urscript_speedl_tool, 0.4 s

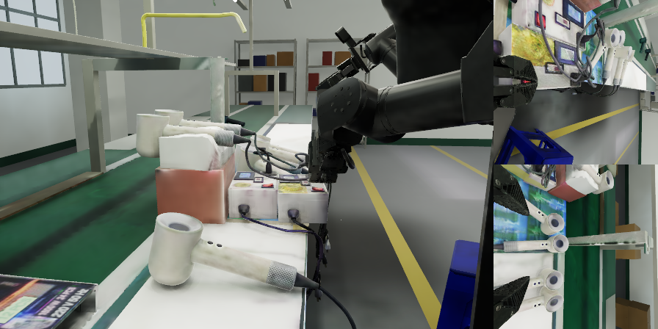R 225 54 1424, -81 58 7, 10 2 100, 95. L 175 239 947, 7 56 82, 100 0 -9, 0. Camera 339, 0 21 98, 100 1 0

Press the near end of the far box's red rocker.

speedl(in_tool([0.000, 0.000, 0.000, 0.00, 0.00, 0.00]), a=5) # right
rq_move(0) # right
speedl(in_tool([-0.015, -0.209, -0.028, 0.01, -0.03, -0.02]), a=5) # left
rq_move(255) # left
